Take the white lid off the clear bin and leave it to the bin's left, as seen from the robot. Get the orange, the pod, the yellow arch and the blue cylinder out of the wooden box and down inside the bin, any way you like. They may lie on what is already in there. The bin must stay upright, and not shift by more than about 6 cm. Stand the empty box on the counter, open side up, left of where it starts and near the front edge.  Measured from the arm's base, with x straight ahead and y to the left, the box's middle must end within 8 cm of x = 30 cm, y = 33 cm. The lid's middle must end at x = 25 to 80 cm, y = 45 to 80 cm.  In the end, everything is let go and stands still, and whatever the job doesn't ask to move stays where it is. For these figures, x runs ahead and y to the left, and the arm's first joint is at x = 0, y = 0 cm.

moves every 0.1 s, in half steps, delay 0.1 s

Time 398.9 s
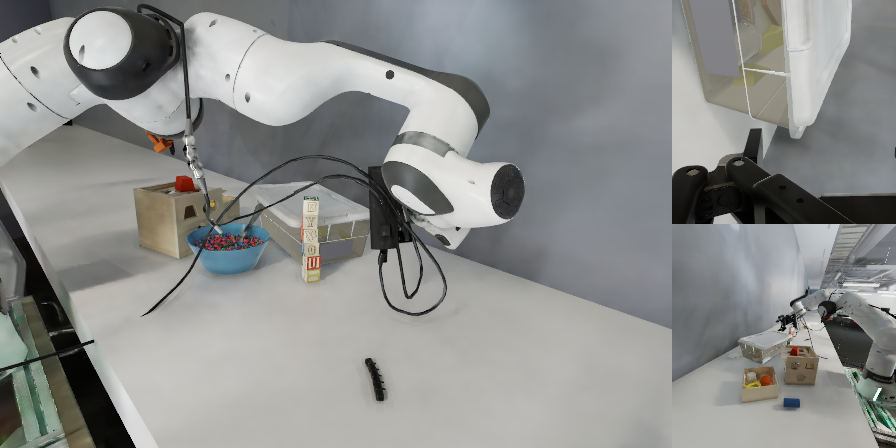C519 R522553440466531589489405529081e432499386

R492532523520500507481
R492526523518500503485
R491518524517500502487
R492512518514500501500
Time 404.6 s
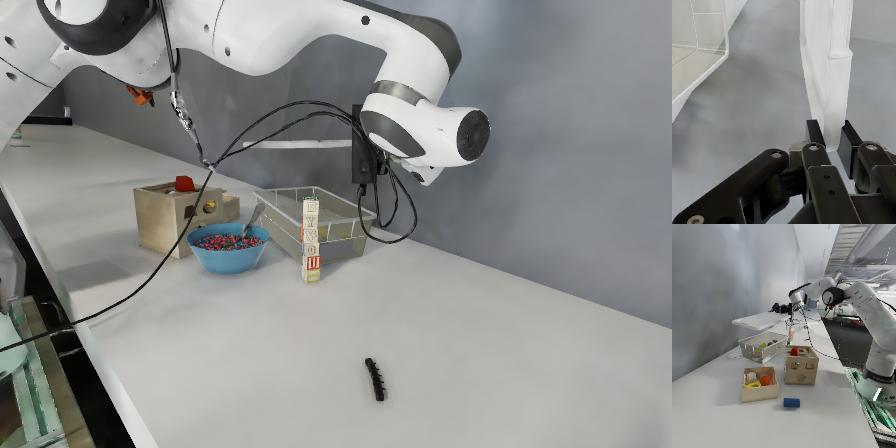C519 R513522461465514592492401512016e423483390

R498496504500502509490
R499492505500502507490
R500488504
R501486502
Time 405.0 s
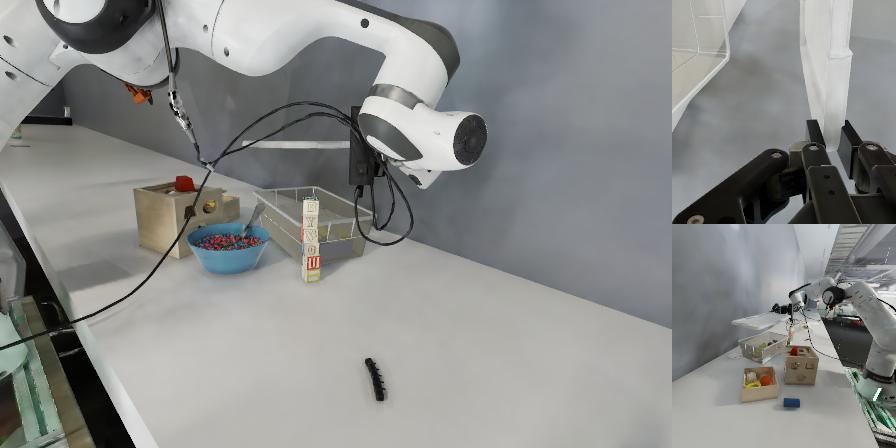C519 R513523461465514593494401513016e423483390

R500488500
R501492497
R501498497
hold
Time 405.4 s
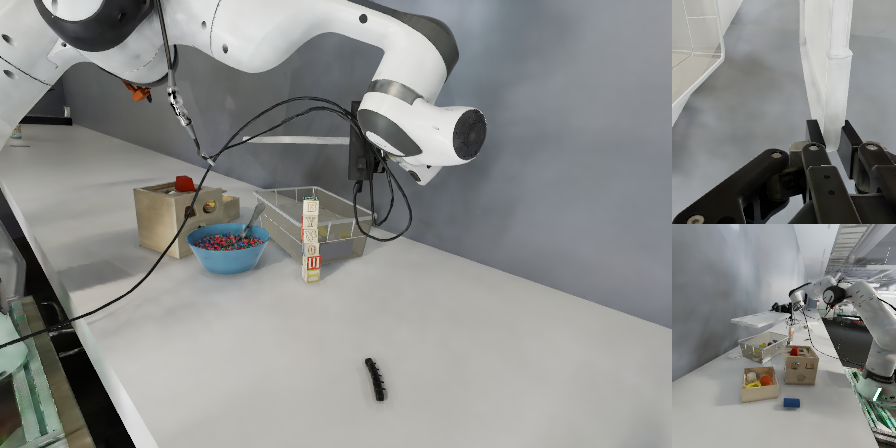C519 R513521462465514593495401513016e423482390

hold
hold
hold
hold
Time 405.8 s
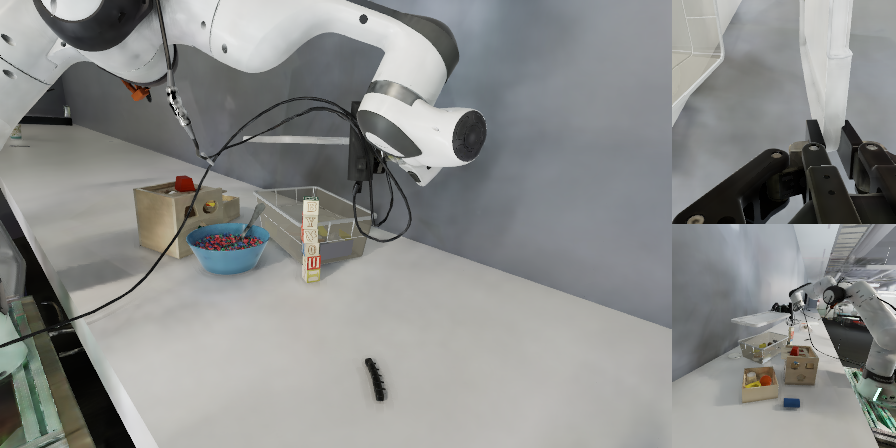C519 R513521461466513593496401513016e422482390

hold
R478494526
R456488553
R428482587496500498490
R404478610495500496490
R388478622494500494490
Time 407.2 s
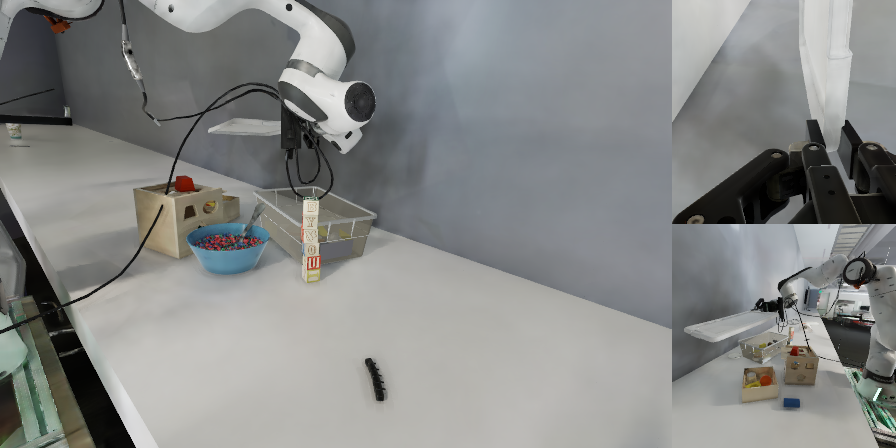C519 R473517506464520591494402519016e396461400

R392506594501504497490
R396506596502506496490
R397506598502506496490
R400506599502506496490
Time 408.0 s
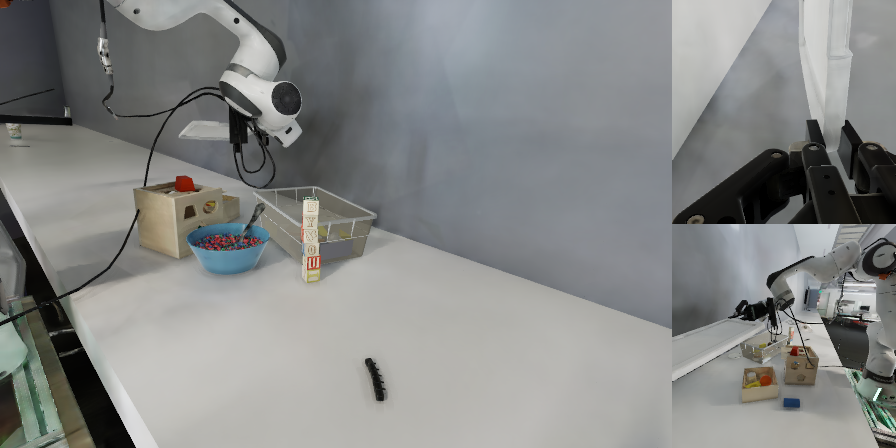C519 R437522539464524590492403523016e383456404

R403530592
R406538593501504497490
R407546595501504497490
R407556595499504498490
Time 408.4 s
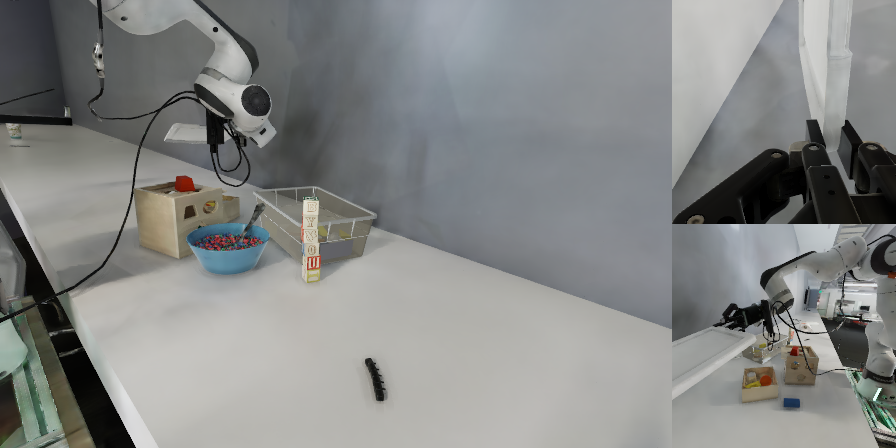C519 R418527552465527590491404525016e378457408

R409560598499504498490
R411562602499506498490
R412564603501506497490
R416574603498504497490
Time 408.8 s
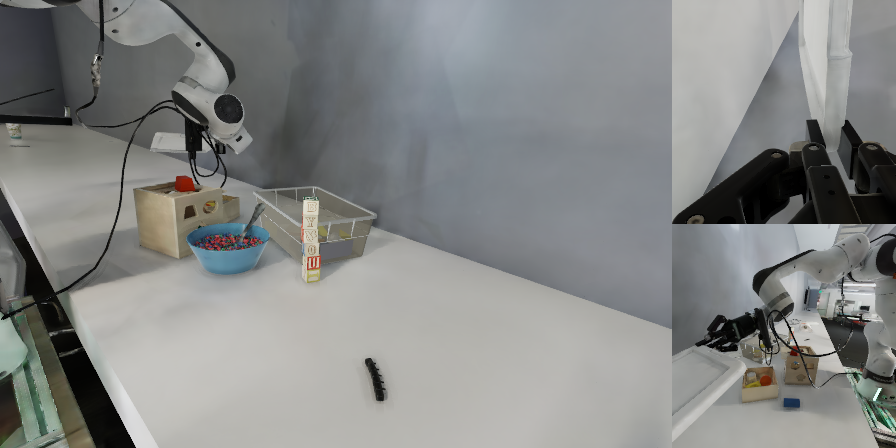C519 R399536563465530589490405528016e375460415

R419582604497504495490
R433598600494504494490
R444612599493506495490
R466622586490506494490
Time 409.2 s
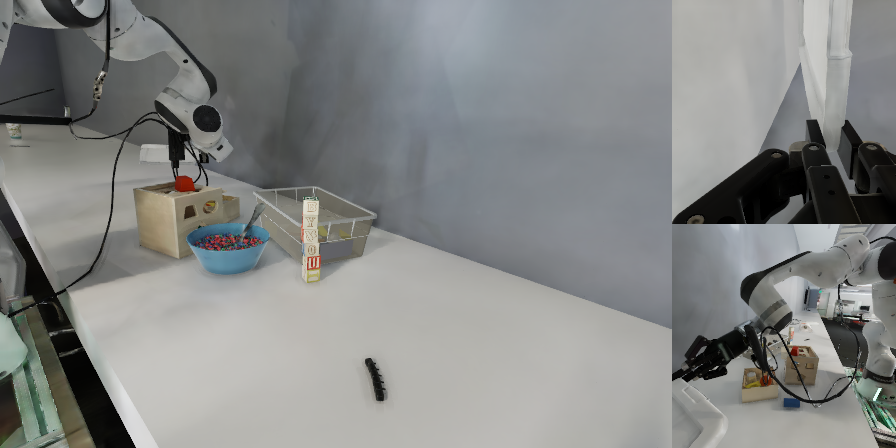C519 R383548573465535587488406533016e373466424

R484628576489506493490
R502624564489504493490
R513616550489504493490
R520616535485504490490
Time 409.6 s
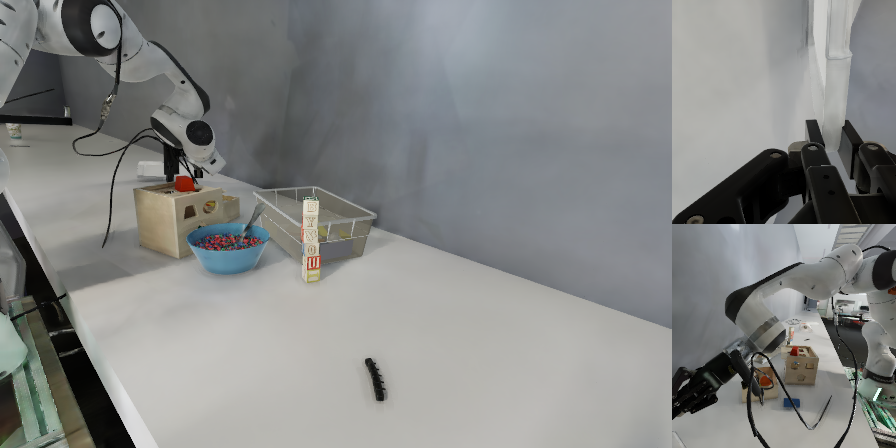C519 R376563580466541585486409539017e372474434

R522616522482504489490
R519604517482504489523
R517594513485504490522
R517572513488504491521
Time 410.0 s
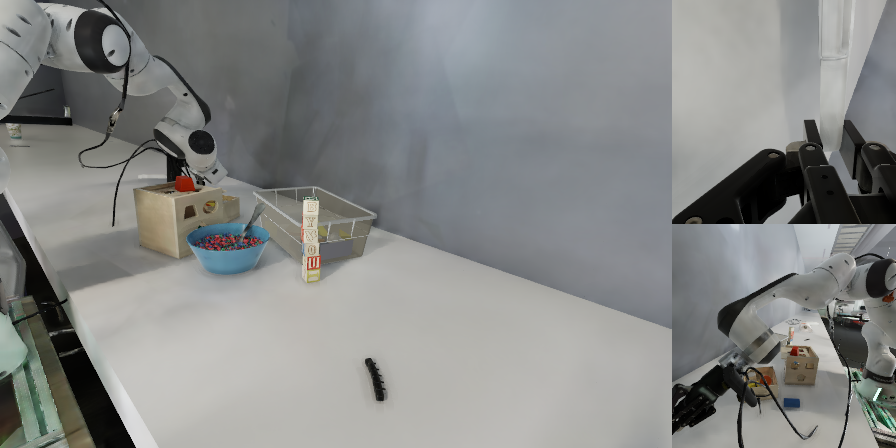C519 R377574582468547582484412544023e372480439

R513550515493502495514
R515528519498502497506
R517516518
R517514518
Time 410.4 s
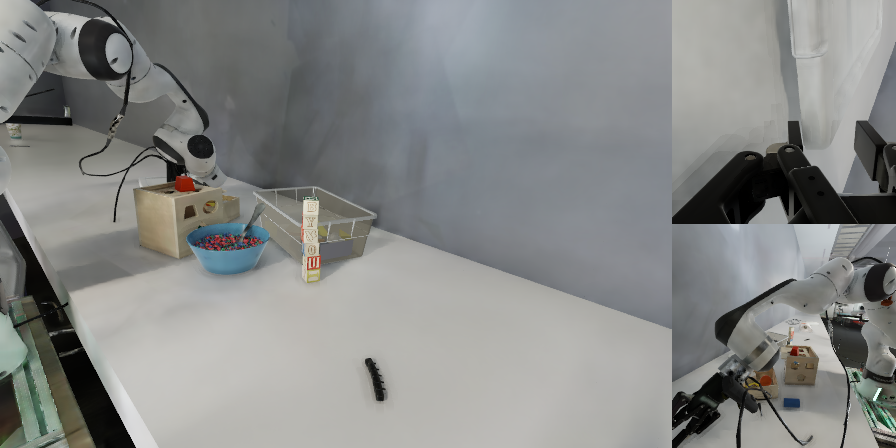C519 R377580581469550581483414547040e372483441

R516516516
R511516515
R504514511
R500508509
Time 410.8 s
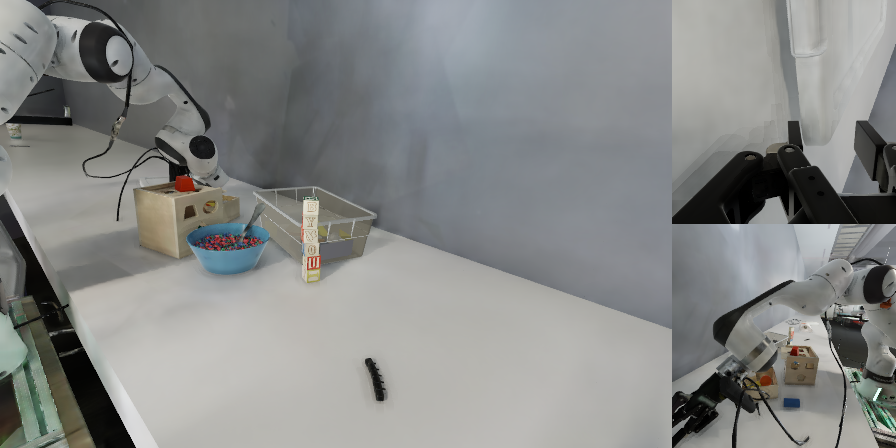C519 R379582583470551581482414548040e371485442

R500502504
hold
R501496497
R501496497
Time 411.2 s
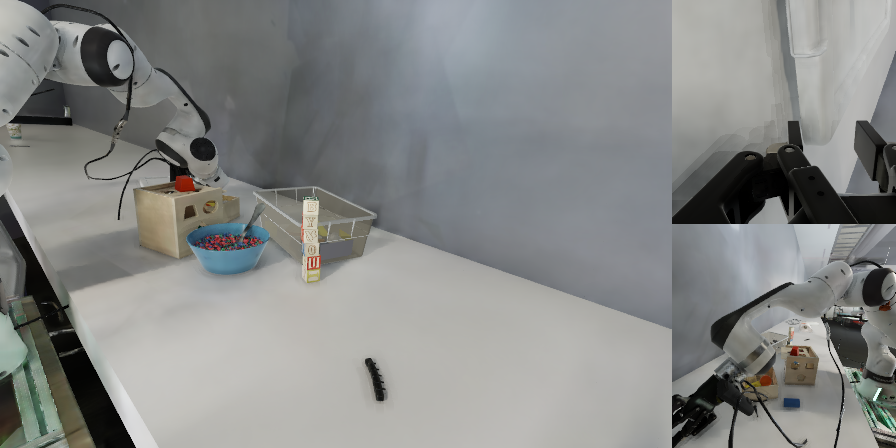C519 R379583584470551581482414548040e371486443

R500496496
R500496496
R500496496
R500496496
R500496496
R500496496
R500496496
R500496496
R500498496
R500498496
R500500496
R500500496
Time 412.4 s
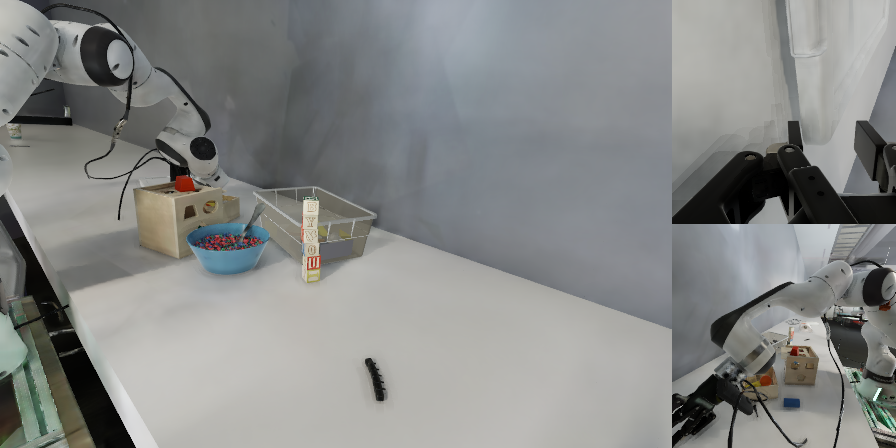C519 R379582584470551581482414547040e371486443

R500502496
R510494469497500499500
R519486445
R525446431490508494500
R525406423482514489500
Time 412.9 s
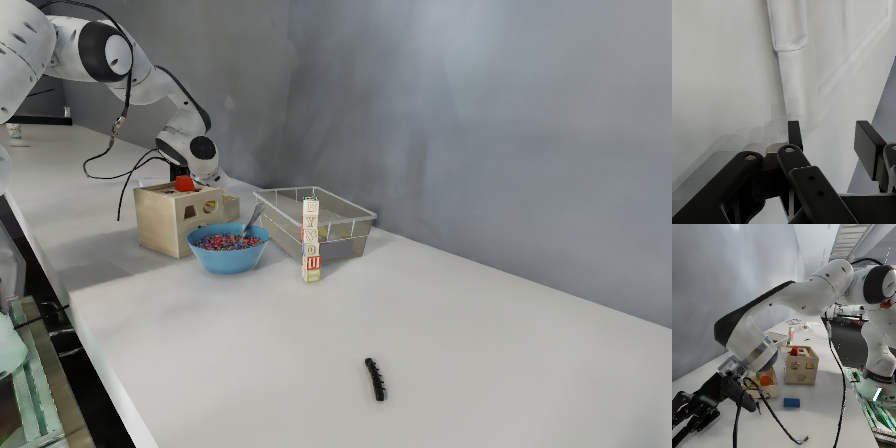C519 R381582580471552580483415549040e371483441

R523398423472522484500
R516406419465528479500
R507440424463530480500
R504472431465530479500
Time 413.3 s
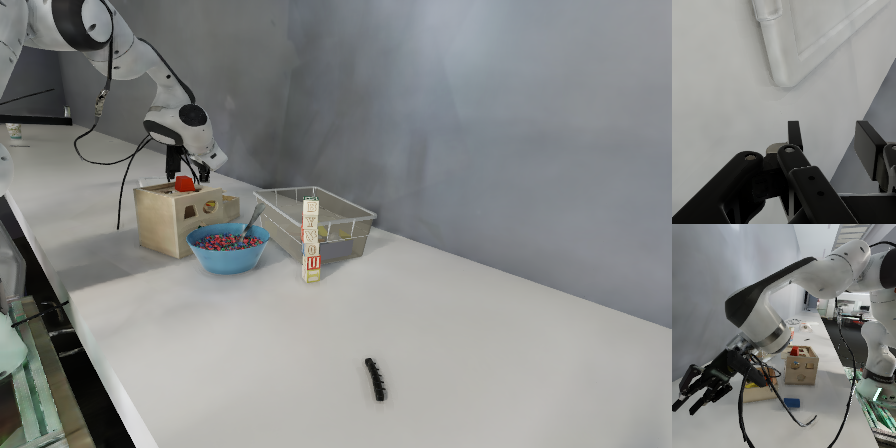C519 R387568571485564575483423562040e367471432

R508494438466528480500
R516504443467528482500
R520500442466530480500
R521494440465532479500
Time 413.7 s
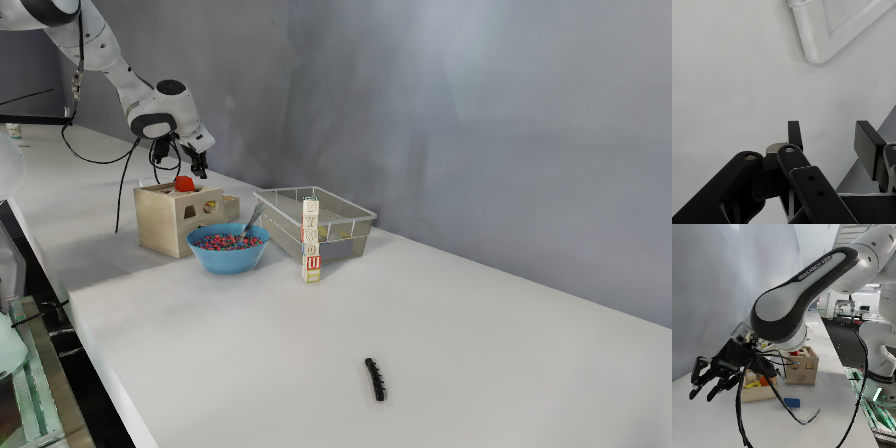C519 R389565562502577563486437577040e356465426

R520488434458536475494
R519482429455538473494
R523478432451540470494
R527476438451542466500
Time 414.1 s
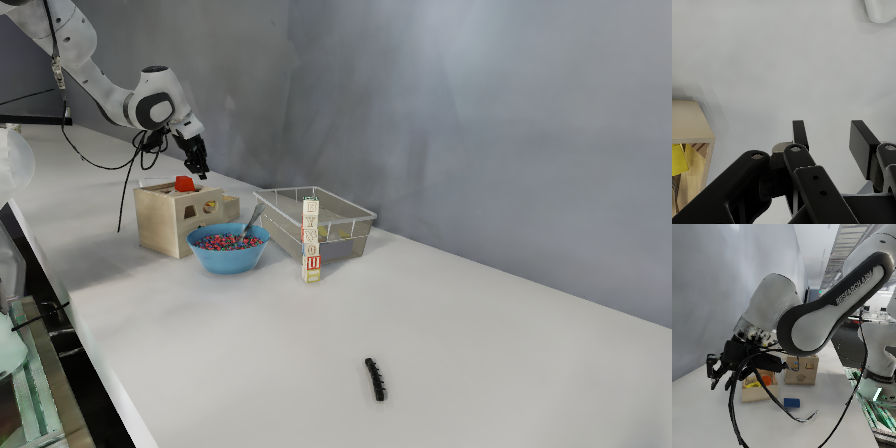C519 R393565549520589542497458591034e344463422

R532474447450542462500
R534468455450540457500
R535482468453536458500
R533496481457532460500
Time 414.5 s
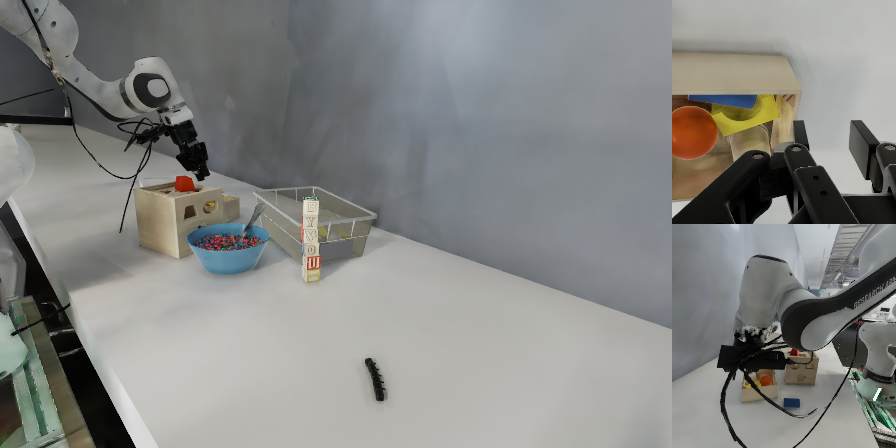C519 R398564535536593510515484597033e334466422

R530512497466524464495
R528524509470518468495
R519516521482508476500
R508506530487502482500
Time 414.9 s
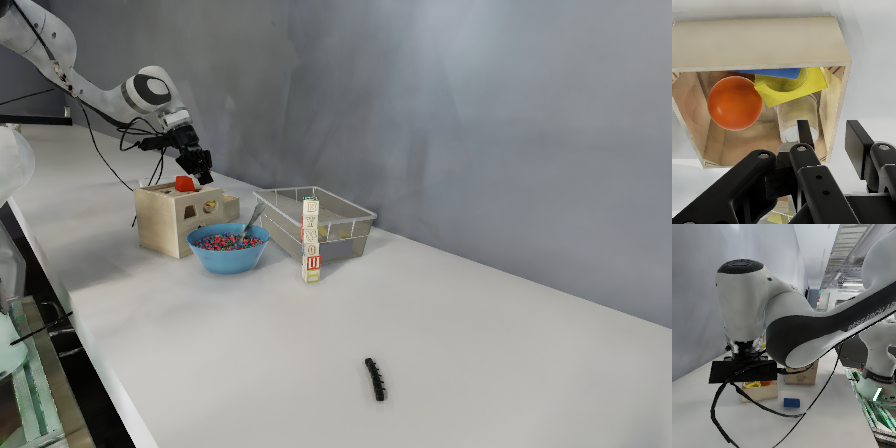C519 R403567528547587487529498596028e328475429

R497496534494496490500
R488488535496494493500
R485486534497494495500
R486486531498494497500
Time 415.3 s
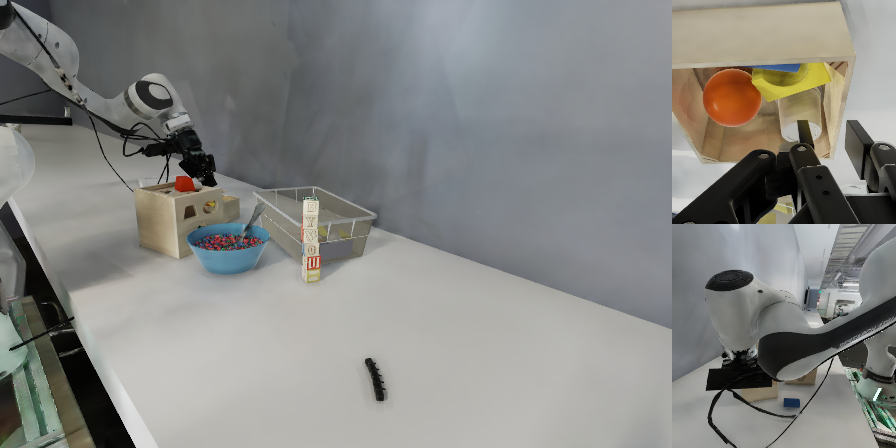C519 R405569528550585484531500595028e327479432

R487490530500494496500
R492494526500494496500
R494496517
R499498510
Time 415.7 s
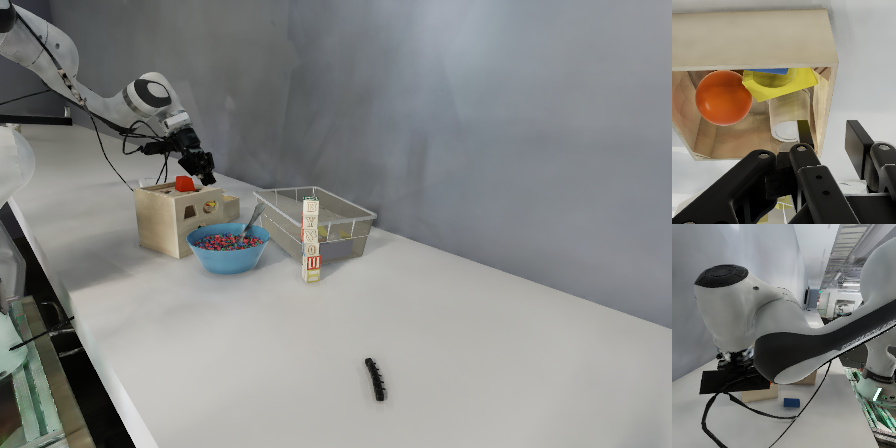C519 R404568531552584484529500596028e327480433

R500498504
hold
hold
hold
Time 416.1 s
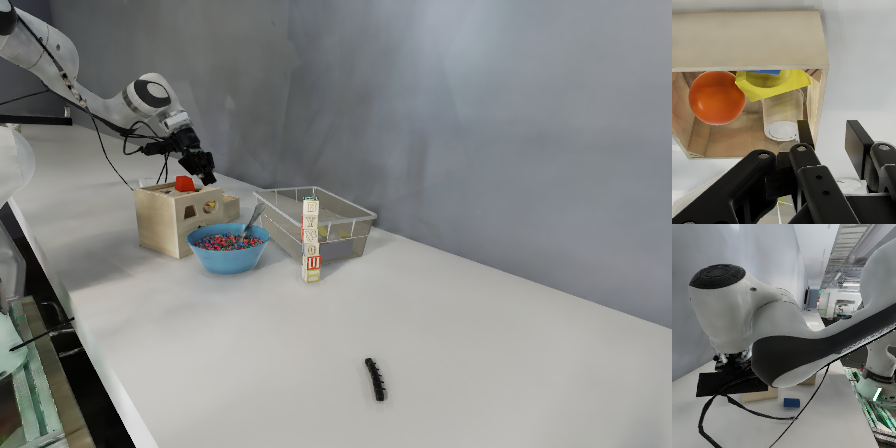C519 R404567532553583484529500596028e327482434

R498500497
R496500498
R496500498
R496500498
R496500498
R496500498
R496500498
R498500497
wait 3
R509518495499500494500
R520536491497500486500
R527548491494500481500
R532552496496498477500
R536550502498498476500
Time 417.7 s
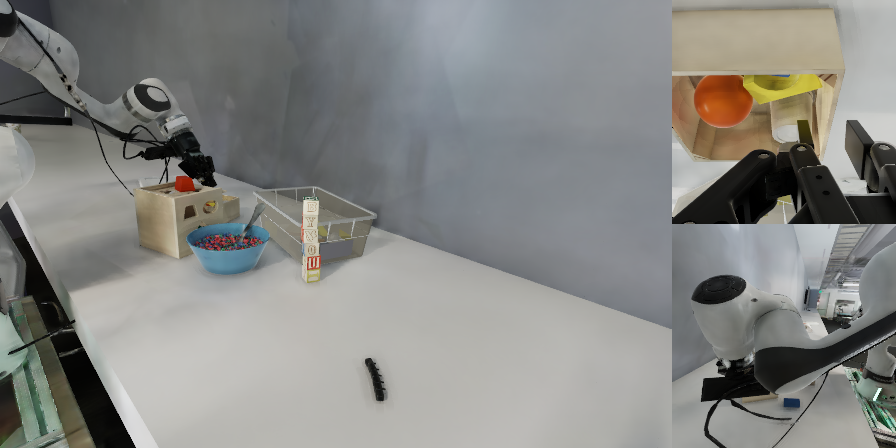C519 R405571530555581482529502596028e326483435

R529536506500498479500
R527528507499498482500
R524522509500498484500
R524520509501498486500
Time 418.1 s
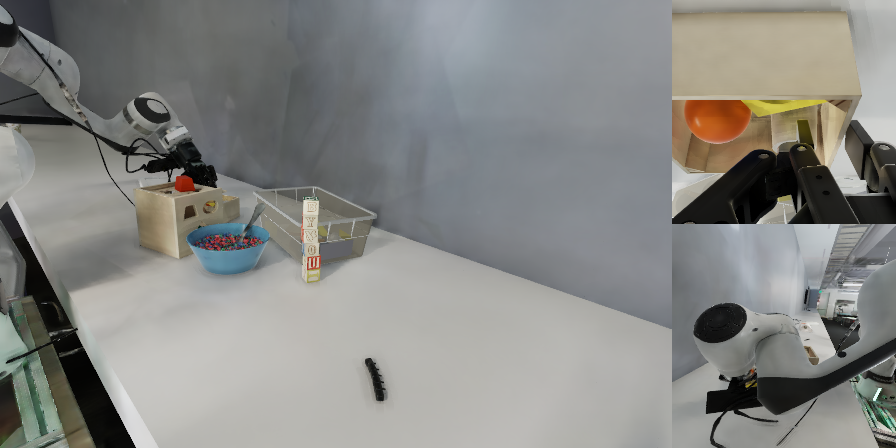C519 R408576529561577480529502596028e324487437

R522520510501498486500
R522520510501498486500
R522520510501496486500
R522518510502496487500
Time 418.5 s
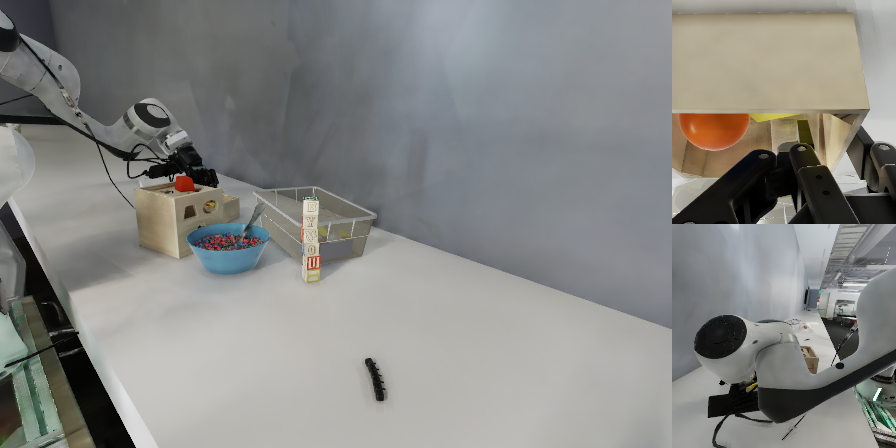C519 R409579528564574479529502596028e323490438

R518514511503498489500
R515510510504498491500
R513506511502498492500
R513504511503498494500
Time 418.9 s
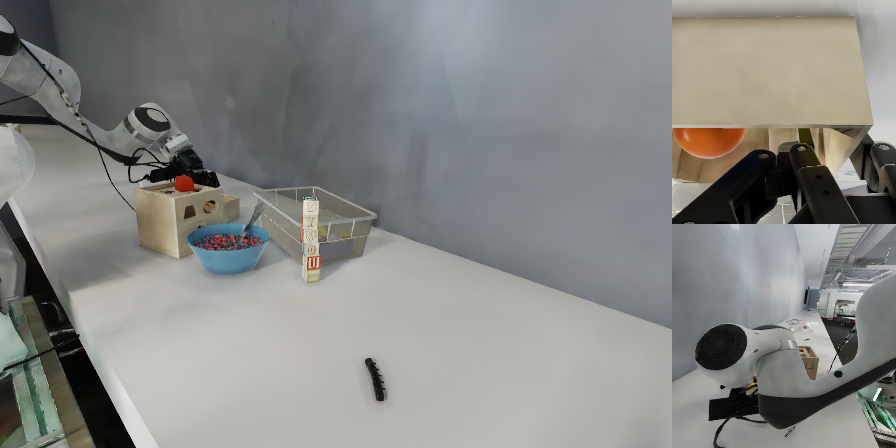C519 R410580528566572479529502596028e322491438

R513504511503498494500
R513504511503498494500
R512504509503498494500
R510502506
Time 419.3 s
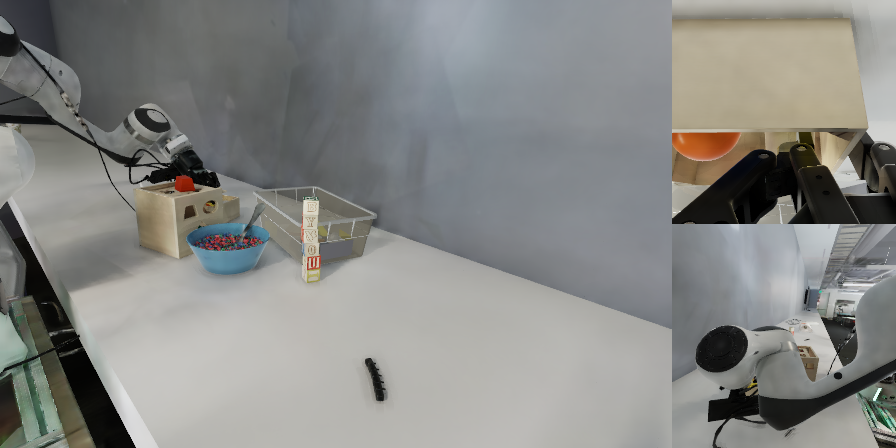C519 R411581529567572480528501596028e322492439

R508498502
R505498501
hold
hold
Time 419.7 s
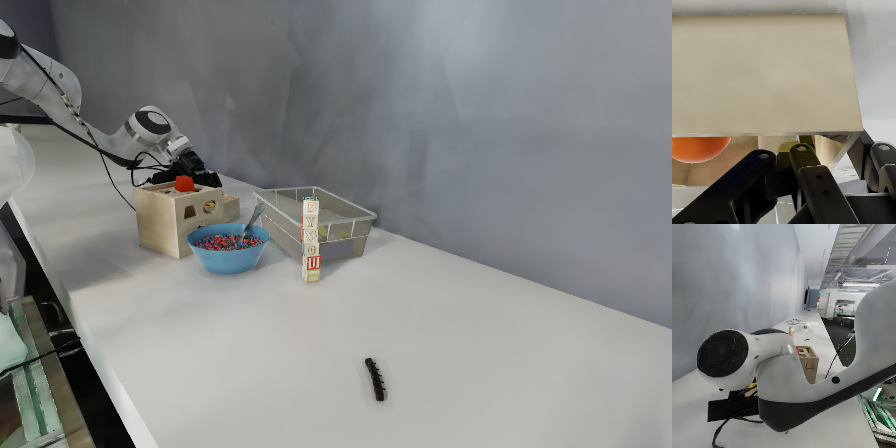C519 R412581530568570481528500596028e322493439

R497498499
R496498500
R496500498
hold
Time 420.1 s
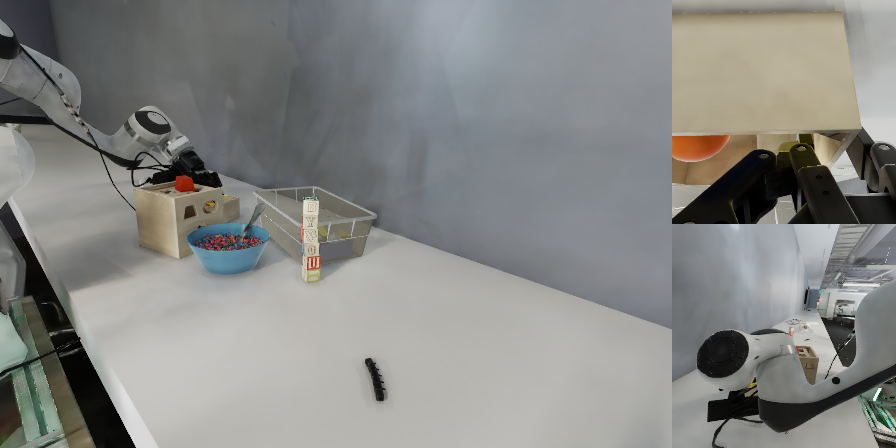C519 R412581530569570481527499596028e321494439

hold
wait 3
R497500499499500503472
R497500499499500503472
R497500499499500503475
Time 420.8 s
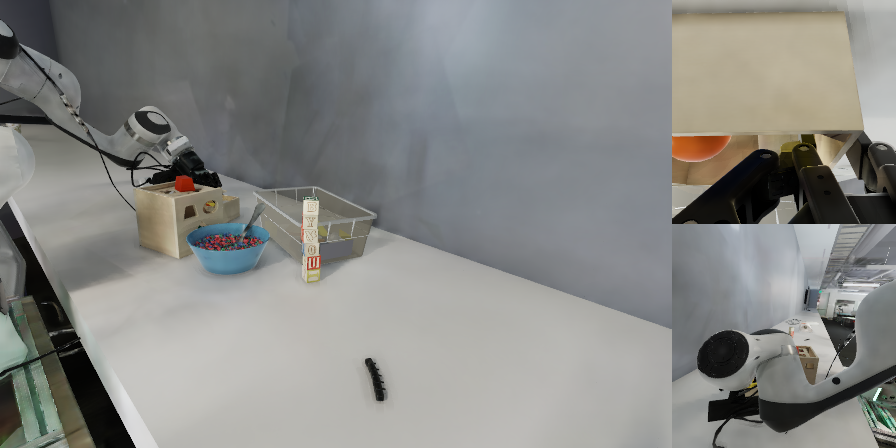C519 R412581530569570481527500596021e321494439

R497500499499500503484
R497500499499500503493
R497500499499500503495
R497500499499500503495
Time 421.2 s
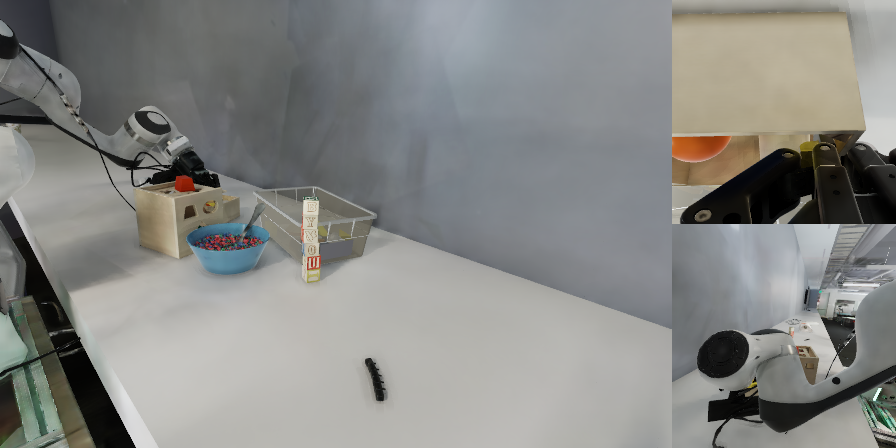C519 R412581530569570481527500596005e321493439

R497500499498500501495
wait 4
R499460503501500506495
R500420507502500512495
R506382515505500520495
R511358524509500527495
R514352529509500532495
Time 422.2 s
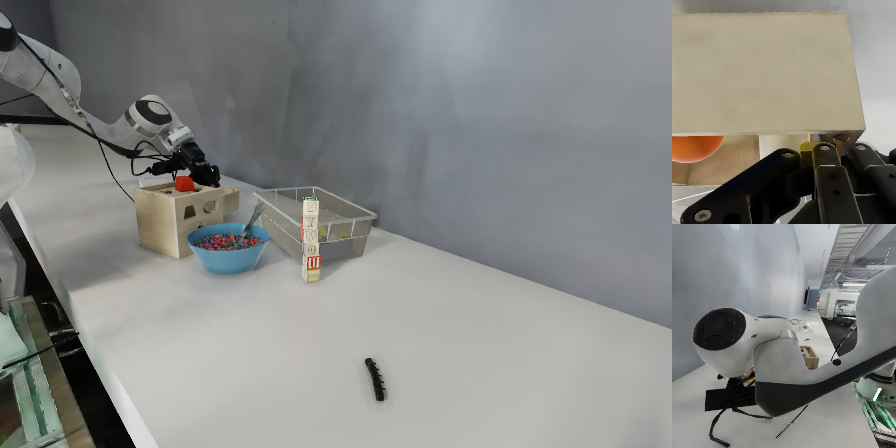C519 R412572531565574481528500596005e324488437

R521354532510500533495
R523358535510500533495
R523362540510500533495
R514406533508500523495
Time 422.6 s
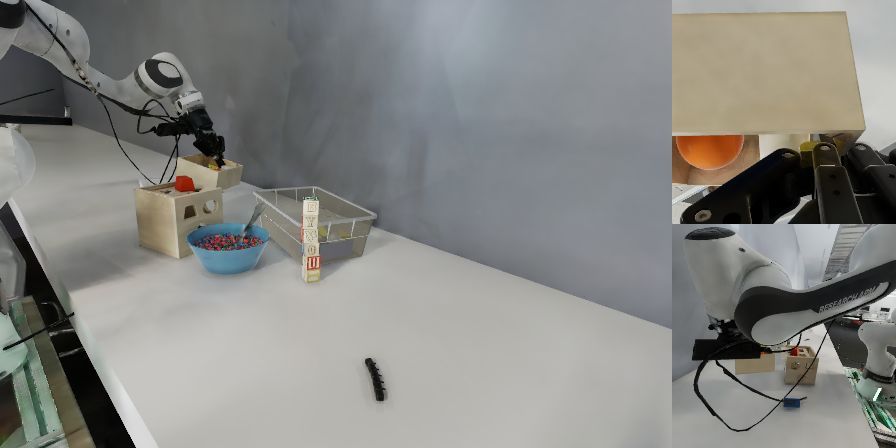C519 R414551534550585485528500596005e334478434

R508448526504498511495
R503484517
R497504515
R499508514
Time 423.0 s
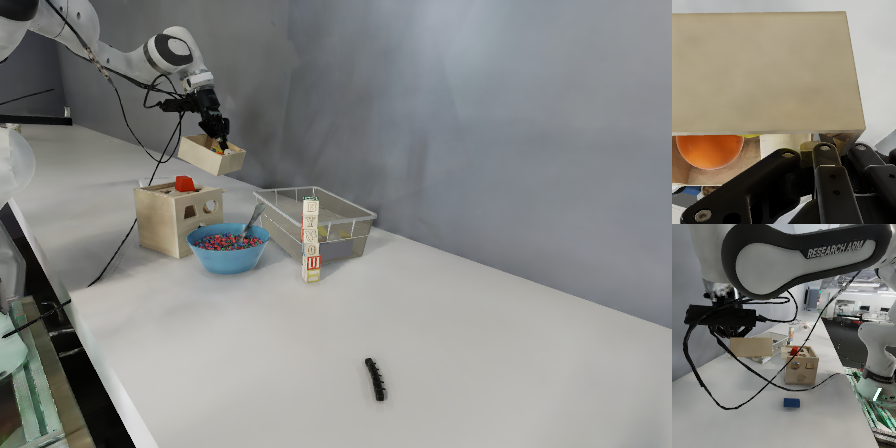C519 R415541536542590488527500596005e341474433

R504504511
R512500509499502494495
R515498505499504494495
R512498505
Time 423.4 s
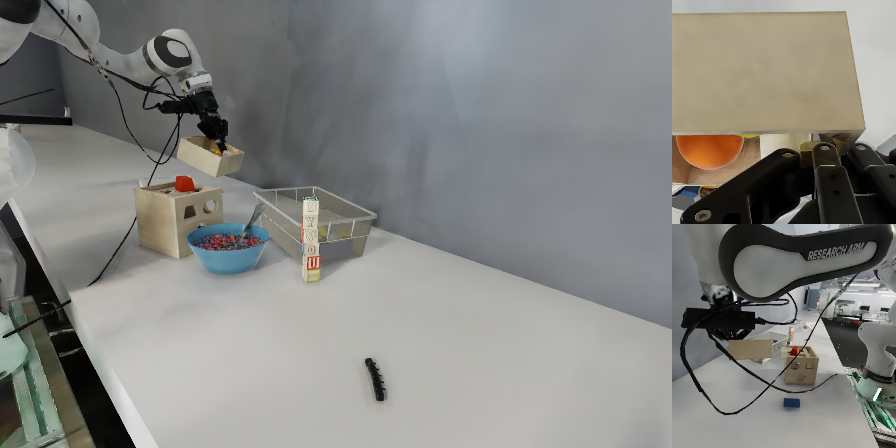C519 R414542537542590488527500596005e341475434

R506498503
hold
hold
R498498497
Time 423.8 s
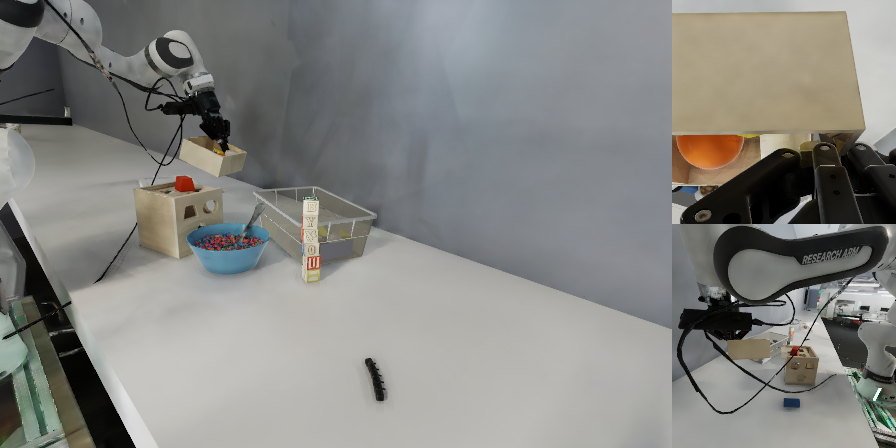C519 R416542538544589487528500596005e341476435

R500498496
R500498496
R498498497
R498500497
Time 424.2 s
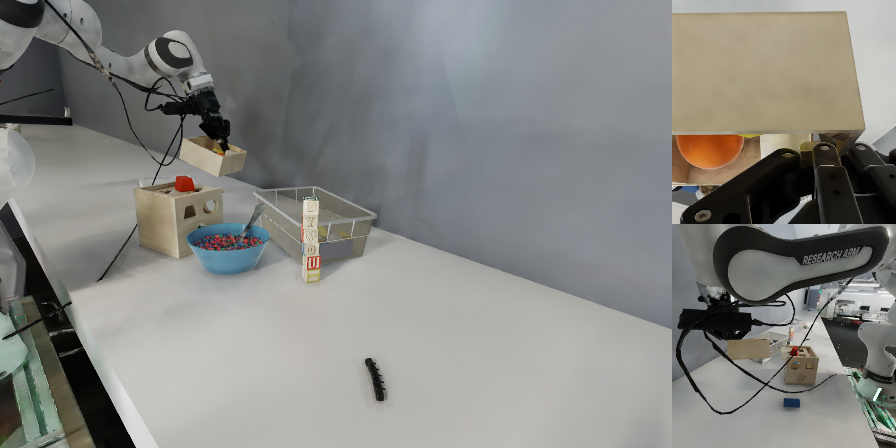C519 R416542538544589487528500596005e341476435

R498500497
R498500497
R496500498
R496500498
R496500498
R496500498
R496500498
R496500498
R523498484504506507495
R550496471510512513495
R576494459513518518495
R590492456517520522495
R592494459518520524495
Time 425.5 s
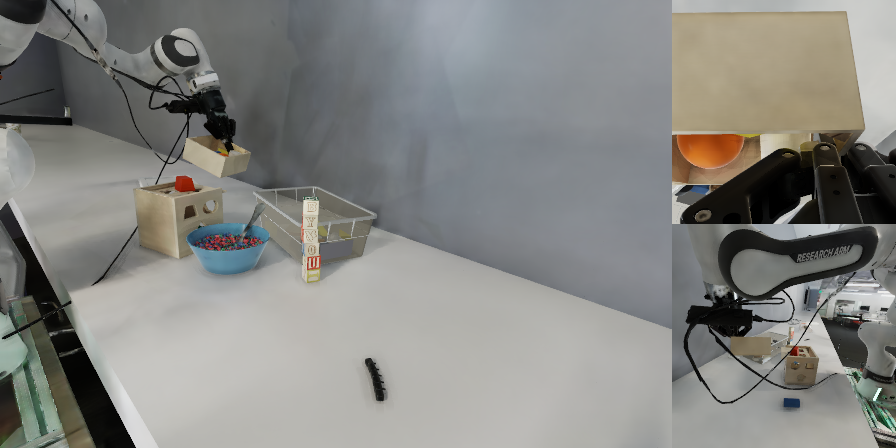C519 R422541533540590486534500594005e344474434

R588496464521520525495
R584498470521518525495
R582500474521516525495
R582500474520516523495
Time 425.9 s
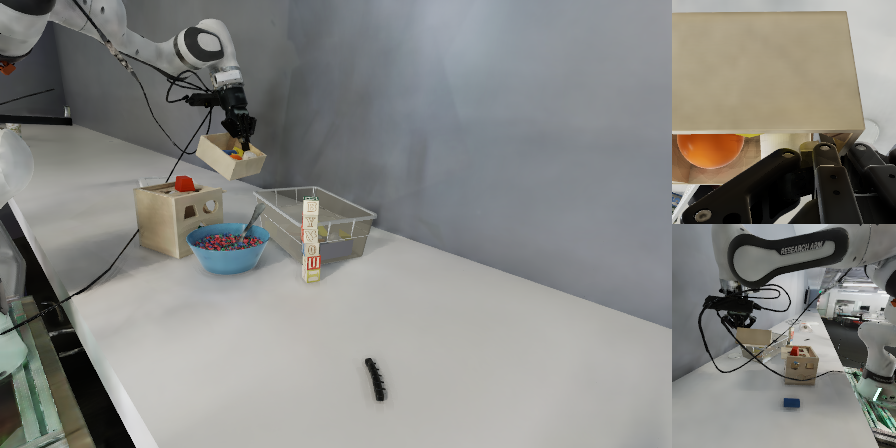C519 R436539525529595488546497589005e352471432

R582500474520516523495
R582500474520516523495
R582498474520518523495
R582494474520518523495
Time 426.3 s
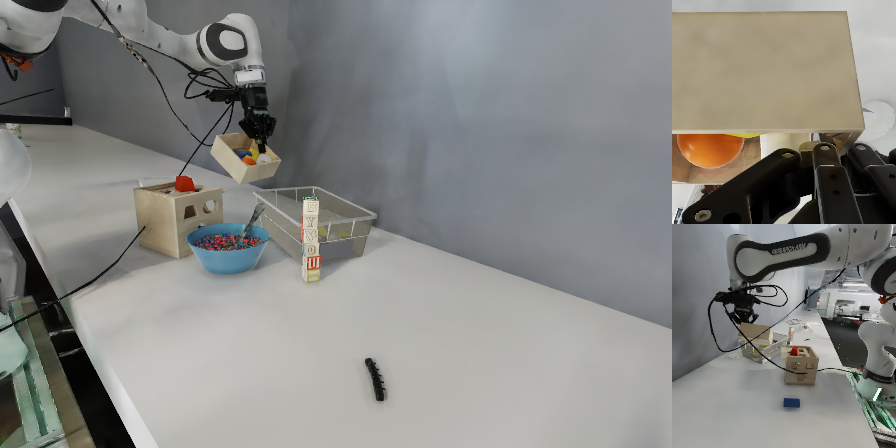C519 R449539519519598493556495583005e361469431

R583492476520518523495
R583490476520518523495
R586488476520518523495
R586490476519516521495
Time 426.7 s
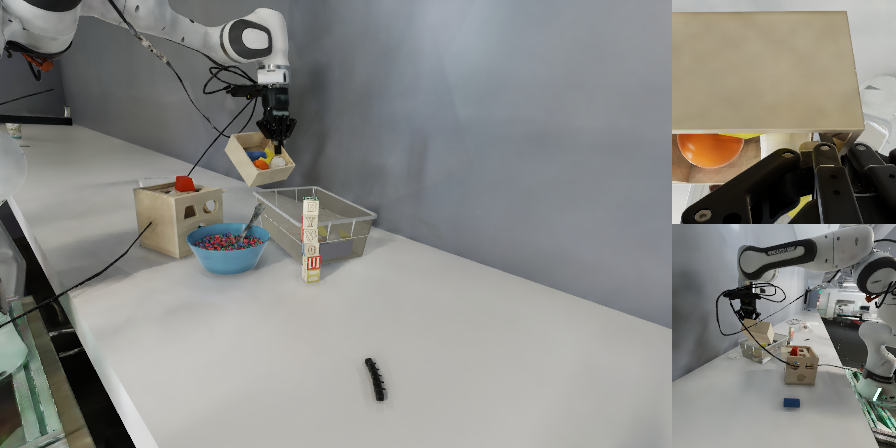C519 R461538512508600499566495575005e370469429

R588490477519516521495
R591494478519518521495
R594498479519518521495
R597512479522518522495
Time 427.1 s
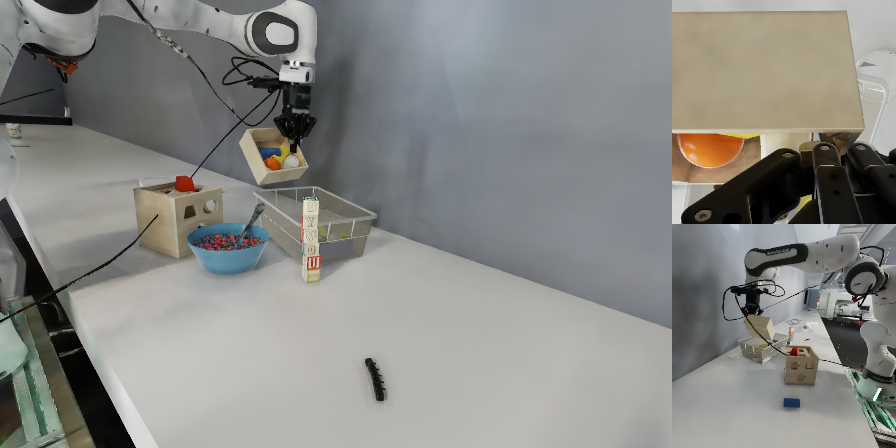C519 R473535505497600508574497567005e380470427

R597522479526518525495
R581542481532514528495
R569554484538512531495
R554564485545510530495
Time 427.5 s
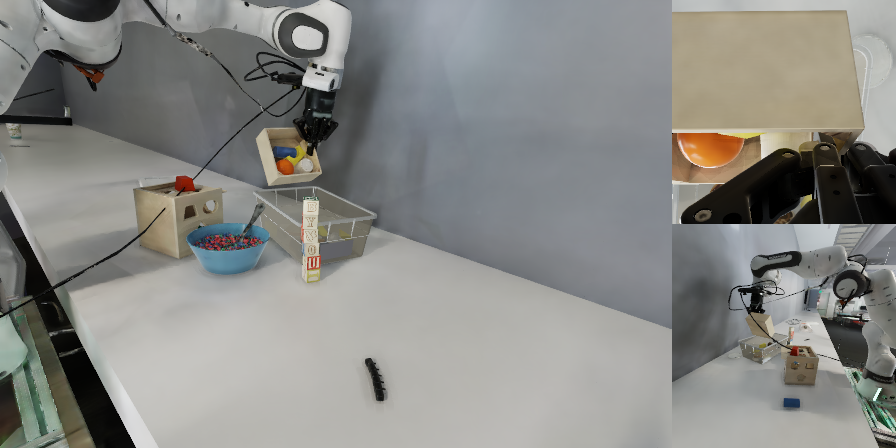C519 R484536500485596522581499559005e391473424

R543568487547510531495
R536570486550510531495
R535570485550510531495
R536566482552512530495
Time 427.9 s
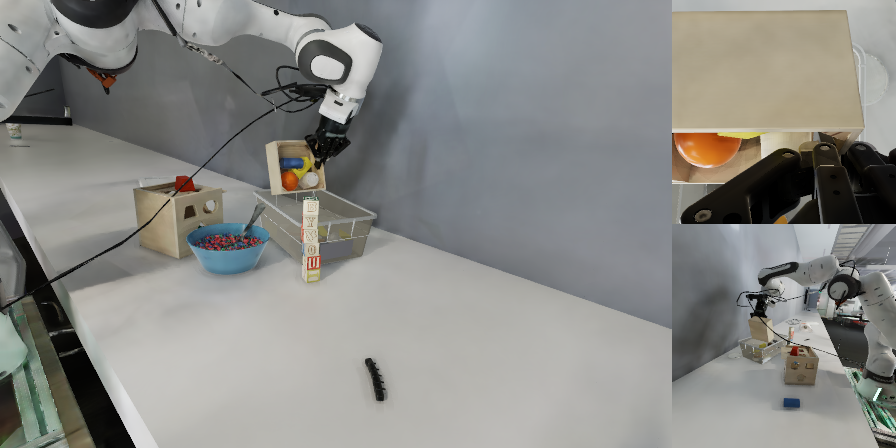C519 R489544497472586543583500555005e399475420

R537562476552512530495
R534544476549510530495
R536526475547508526495
R536512475546506524495
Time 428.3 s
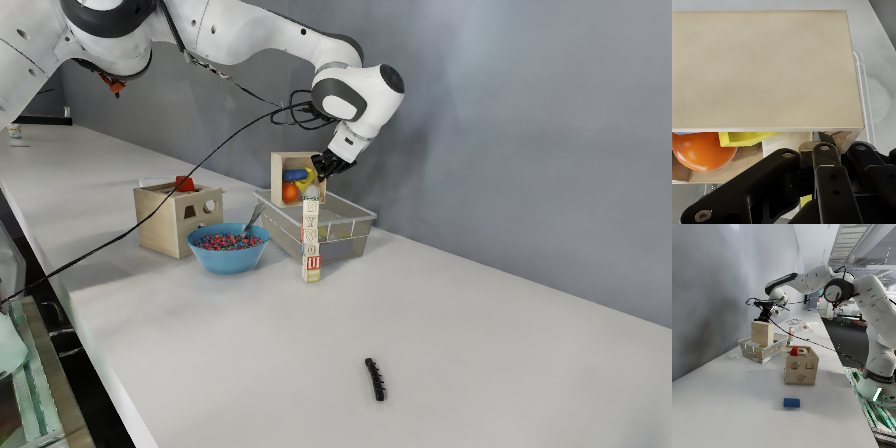C519 R491551493461569562585501553005e406478416

R537504476546506524495
R537502476542506522495
R539504480537506520495
R540506482532506516495
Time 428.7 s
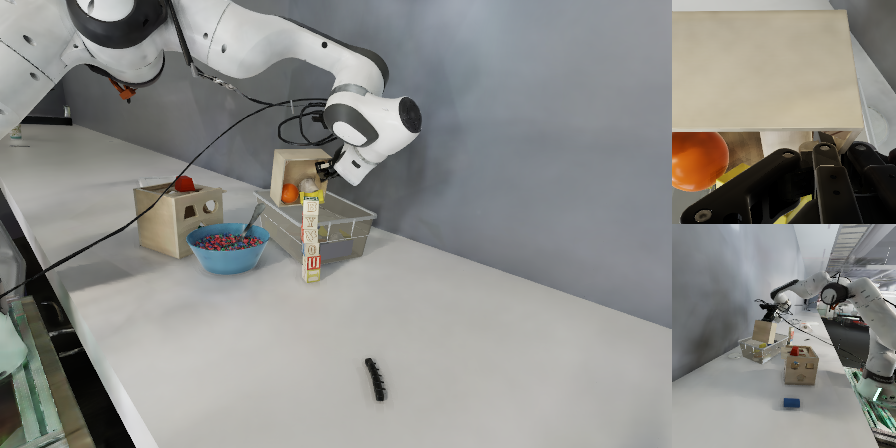C519 R492549490454549574585500552005e413481411

R543506482533506518495
R545504479537506520495
R544510480530506515495
R543520482519506510495
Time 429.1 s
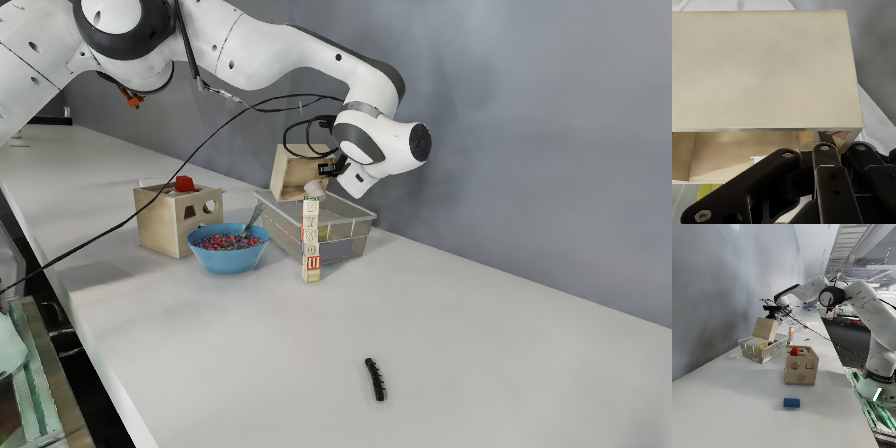C519 R493545488450533580585501552005e418484407

R538524490512506505495
R533522497508506502495
R531522498505506501495
R532522496504506500495
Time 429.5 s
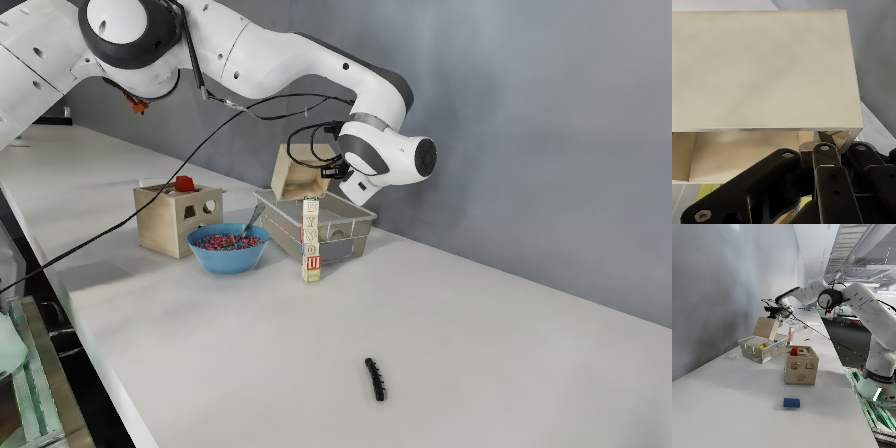C519 R494545487450528582585500552005e420487406

R530524492503506501495
R523522492
R515514494
R505504497
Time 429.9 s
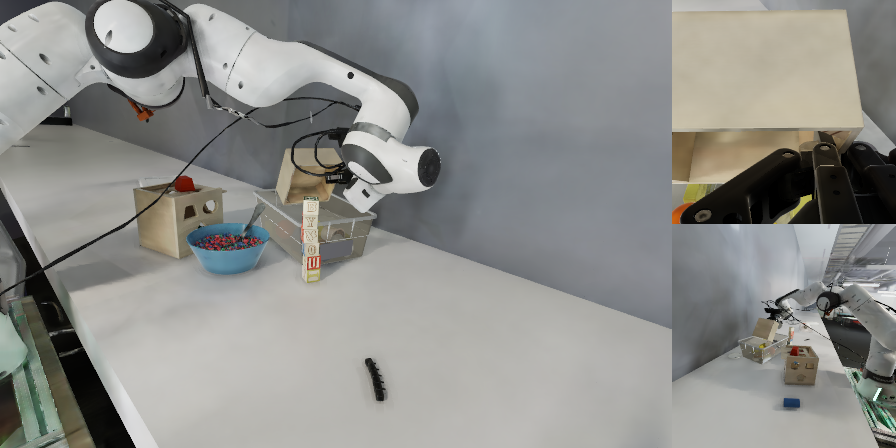C519 R498548486452526584587500550005e422490405

R498496501
R497492502
R494494501
R495498499
